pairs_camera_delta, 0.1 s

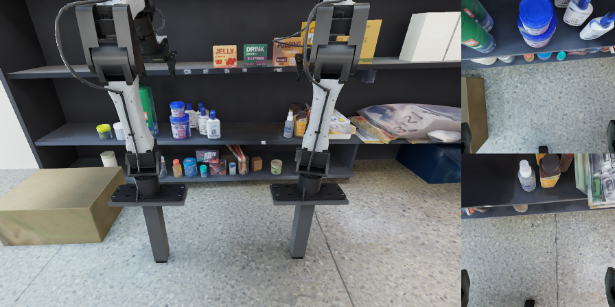R 284 -261 812, 0 60 80, 100 4 -3, 98. L -244 -272 802, 5 58 82, 100 1 -7, 98. Camera 439, 0 -89 -46

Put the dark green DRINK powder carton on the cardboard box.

R: position x=+17 y=-1 z=+13 rotation rx=+3.2 ry=-0.4 rz=-1.4 | L: position x=+24 y=-14 z=+0 rotation rx=+5.5 ry=-1.6 rz=-1.4
